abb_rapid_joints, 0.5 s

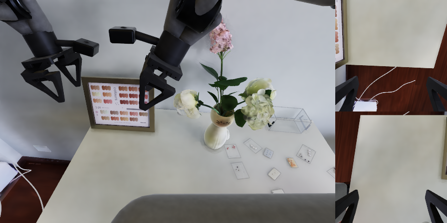R joints -84 32 -59 -117 71 65 -36, 345 108 339, -20 49 -85, 98 3 -22, 86. L joints -109 66 -100 -88 28 9 -87, 399 312 313, -21 -15 -97, -98 -2 22, 86. Torso joints 588. Base. Camera 65 61 574, 70 0 -72, 0 -100 0
T_ROB_R: MoveAbsJ [-83.9,32.2,-58.6,-117.3,71.3,64.6,-36.0], vmax, fine, tool0;
T_ROB_R: g_MoveTo 85.7;
T_ROB_L: MoveAbsJ [-108.5,66.0,-99.7,-87.9,28.3,8.7,-87.3], vmax, fine, tool0;
T_ROB_L: g_MoveTo 85.6;
Set_torso [588.4];
Set_base [0.0,0.0,0.0];

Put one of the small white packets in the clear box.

T_ROB_R: g_MoveTo 86.4;
T_ROB_L: g_MoveTo 86.1;
Set_base [-5.0,-24.8,1.9];
